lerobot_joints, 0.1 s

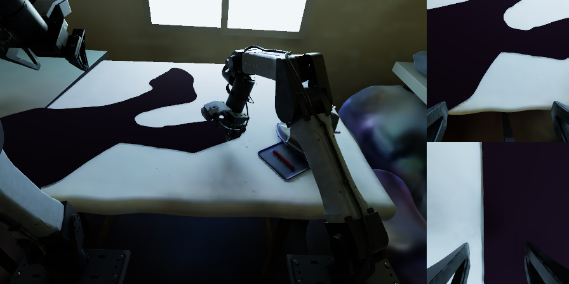R joints 22 146 131 -74 -18 -100, 438 -39 37, -11 29 -95, 85 52 6, 55. L joints 13 76 98 -84 7 12, 273 315 325, 49 -1 -87, -1 -100 0, 98. Camera -219 -2 542, 77 0 -64, 2 -100 2
{"right_j1.pos": 22.1, "right_j2.pos": 146.4, "right_j3.pos": 130.8, "right_j4.pos": -74.2, "right_j5.pos": -18.1, "right_j6.pos": -99.9, "right_grip.pos": 56, "left_j1.pos": 13.4, "left_j2.pos": 76.2, "left_j3.pos": 98.4, "left_j4.pos": -83.9, "left_j5.pos": 6.8, "left_j6.pos": 12.2, "left_grip.pos": 100}

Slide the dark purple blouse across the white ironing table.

{"right_j1.pos": 22.0, "right_j2.pos": 149.7, "right_j3.pos": 131.7, "right_j4.pos": -75.4, "right_j5.pos": -17.0, "right_j6.pos": -98.4, "right_grip.pos": 55, "left_j1.pos": 13.4, "left_j2.pos": 76.2, "left_j3.pos": 98.4, "left_j4.pos": -83.9, "left_j5.pos": 6.8, "left_j6.pos": 12.2, "left_grip.pos": 100}
